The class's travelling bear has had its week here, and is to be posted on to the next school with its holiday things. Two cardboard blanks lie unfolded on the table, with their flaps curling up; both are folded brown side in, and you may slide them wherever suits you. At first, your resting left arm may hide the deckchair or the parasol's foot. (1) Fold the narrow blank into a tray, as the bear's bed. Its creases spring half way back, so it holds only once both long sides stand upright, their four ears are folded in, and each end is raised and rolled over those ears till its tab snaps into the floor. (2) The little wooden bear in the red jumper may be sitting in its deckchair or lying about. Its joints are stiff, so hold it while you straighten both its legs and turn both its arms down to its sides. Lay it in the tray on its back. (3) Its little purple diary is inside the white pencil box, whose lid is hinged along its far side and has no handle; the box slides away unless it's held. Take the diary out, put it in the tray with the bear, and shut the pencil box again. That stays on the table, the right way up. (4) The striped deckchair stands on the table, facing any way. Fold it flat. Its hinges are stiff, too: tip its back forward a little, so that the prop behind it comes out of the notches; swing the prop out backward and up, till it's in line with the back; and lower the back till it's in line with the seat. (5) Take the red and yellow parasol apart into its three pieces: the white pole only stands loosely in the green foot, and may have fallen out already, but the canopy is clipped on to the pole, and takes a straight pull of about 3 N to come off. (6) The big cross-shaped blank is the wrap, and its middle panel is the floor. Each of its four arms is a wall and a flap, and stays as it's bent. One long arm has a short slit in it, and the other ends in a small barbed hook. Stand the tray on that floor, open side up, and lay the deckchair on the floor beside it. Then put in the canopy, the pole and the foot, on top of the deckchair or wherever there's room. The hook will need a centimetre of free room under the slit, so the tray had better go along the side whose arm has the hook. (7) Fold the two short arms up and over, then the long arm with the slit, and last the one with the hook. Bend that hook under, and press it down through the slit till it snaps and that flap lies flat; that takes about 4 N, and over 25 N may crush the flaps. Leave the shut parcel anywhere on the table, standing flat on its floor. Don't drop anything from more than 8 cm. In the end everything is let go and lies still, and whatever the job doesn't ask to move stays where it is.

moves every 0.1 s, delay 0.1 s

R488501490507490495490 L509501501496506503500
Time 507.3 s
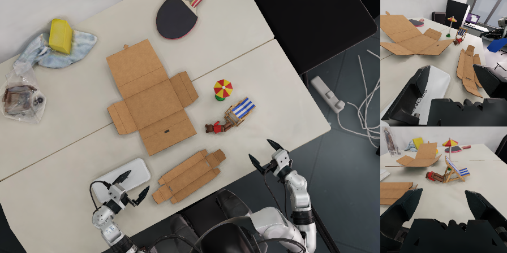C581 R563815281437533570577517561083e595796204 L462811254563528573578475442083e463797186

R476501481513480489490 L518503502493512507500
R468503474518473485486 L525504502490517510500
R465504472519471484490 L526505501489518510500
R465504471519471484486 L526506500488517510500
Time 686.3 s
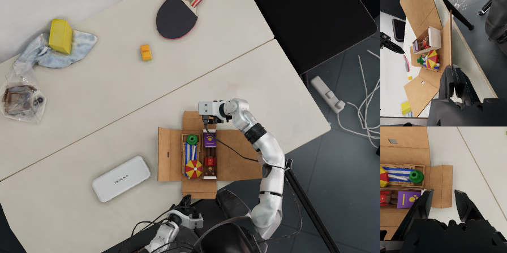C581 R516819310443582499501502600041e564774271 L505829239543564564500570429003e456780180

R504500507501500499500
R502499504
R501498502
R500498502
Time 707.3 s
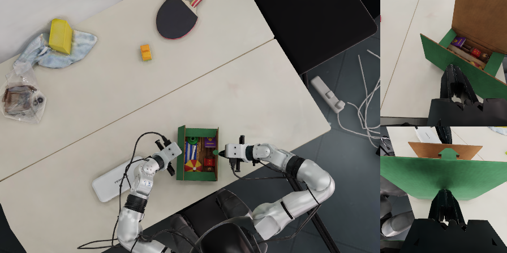C581 R529813274422562500503504600000e595758253 L498812279560568541557500418000e460771216

R502534502503499499500 L519501496500505499500
R501534501 L519501495500506499500
R500527501 L516501496500505499500
R500518501 L516506495500506499500
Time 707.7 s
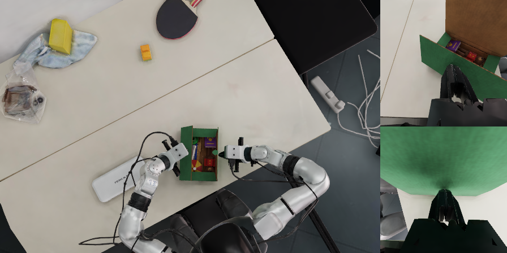C581 R530824274422563500503503600000e595767255 L502813278562568539553500415000e461772217

R499514501 L518511494500508499500
R498508500 L518515495500507500500
R498502499 L514516497500504500500
R497498499 L510515498
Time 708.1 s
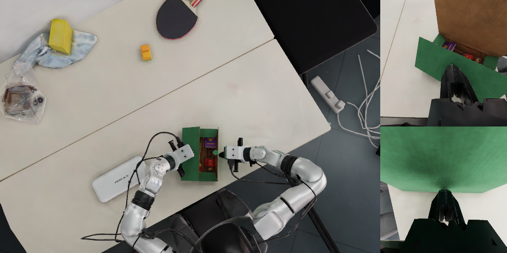C581 R530830275423564501503502600000e595771255 L508816277565567535548499412000e463774219

R497497499 L508513498
R497497499 L506509498
R497497499 L505508498
R497497499 L504509498
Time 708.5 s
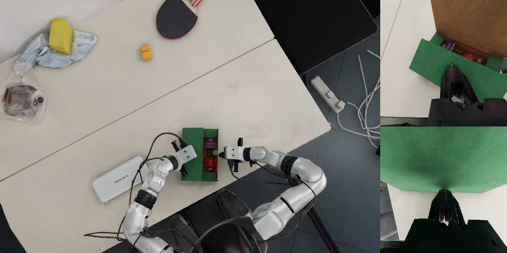C581 R530830275423564501503502600000e595771255 L509819277565567535548500412000e463776219

R497497500 L504508498
R498498500 L504509498
R498498500 L504510498
R498498500 L504509498
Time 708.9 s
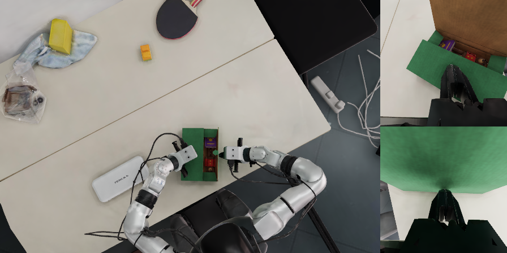C581 R530830274423564501502502600000e595771255 L510821277565567535547500412000e464777220

R498498500 L503506498
L503504498
L503504498
L503503498
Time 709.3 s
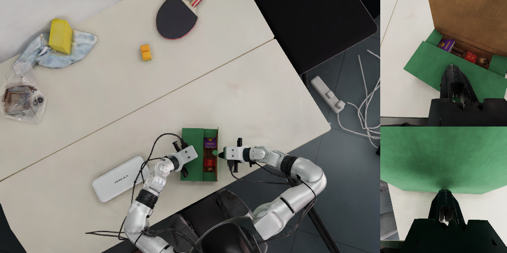C581 R530830274423563501502501600000e595771255 L510822277565567535547499412000e464778220

L503503498
L502502499
hold
hold
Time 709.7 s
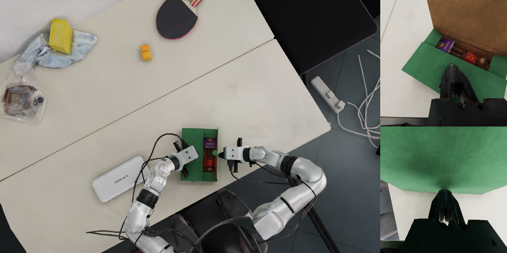C581 R529829274423563501502501600000e595771255 L510823277566567534547500412000e464778220

hold
hold
L500494500
L500487499
L486484497501502498500
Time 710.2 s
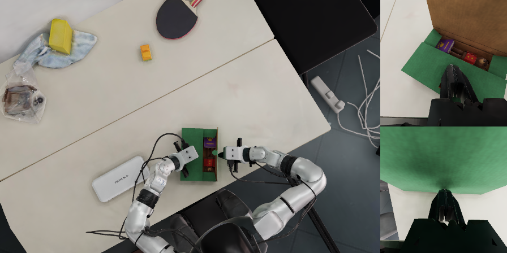C581 R529829274422563501502501600000e595771255 L510823277565568534547499412000e464778219

L473481497503504495500
L474484500504504496500
L471490502503502498500
L466494503
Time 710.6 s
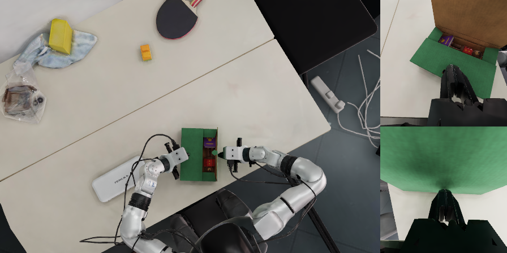C581 R529829274422563501502501600000e595771255 L502819274569566531543497410000e461776216

L463495504
L470500503
L477505503
L488516503
